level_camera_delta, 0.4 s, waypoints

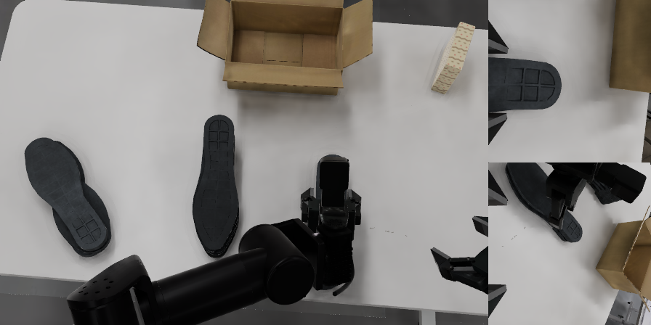R 329 923 228, -41 71 58, 82 0 58, 79. L 158 1059 341, 12 74 66, 99 -10 -8, 62. Camera 1094, 0 93 36, 100 0 0

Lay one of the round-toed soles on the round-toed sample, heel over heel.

R500500500500500500501 L499502500500500500518
